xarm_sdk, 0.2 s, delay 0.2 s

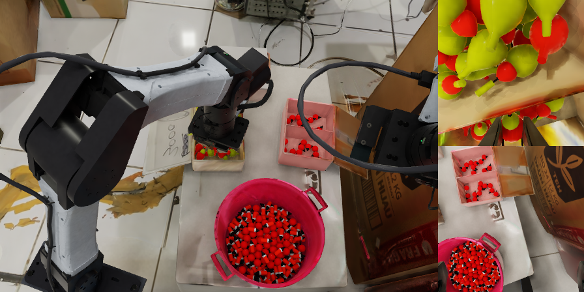R 271 -175 298, 42 0 -91, -2 -100 -1, 98. L 327 86 40, 1 1 -100, -5 -100 -1, 16. Camera 4 0 713, 43 11 -90, 32 -95 4
right.set_servo_cartesian([271.4, -174.8, 298.4, -179.6, -24.7, -1.1])
right.set_gripper_position(850)
left.set_servo_cartesian([326.6, 85.7, 39.7, -179.6, -0.3, -2.8])
left.set_gripper_position(140)

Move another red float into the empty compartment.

right.set_servo_cartesian([271.5, -174.9, 298.5, -179.6, -24.8, -1.1])
left.set_servo_cartesian([325.1, 85.7, 42.7, -179.8, -0.4, -2.8])
left.set_gripper_position(108)
